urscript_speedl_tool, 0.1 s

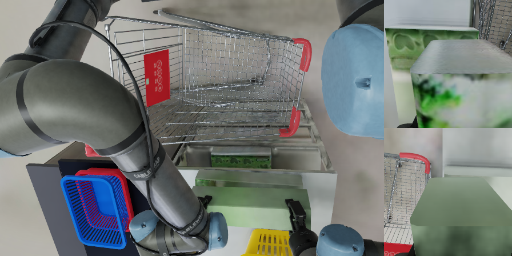R 126 702 -558, -21 97 -6, 15 -3 -99, 78. L -110 708 -593, 23 97 0, -15 3 99, 78. Camera 872, -21 89 -40, 97 23 0

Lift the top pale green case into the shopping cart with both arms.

speedl(in_tool([-0.021, -0.043, 0.000, 0.00, 0.04, 0.03]), a=5) # right
rq_move(144) # right
speedl(in_tool([0.019, 0.056, -0.006, -0.01, -0.01, 0.04]), a=5) # left
rq_move(145) # left
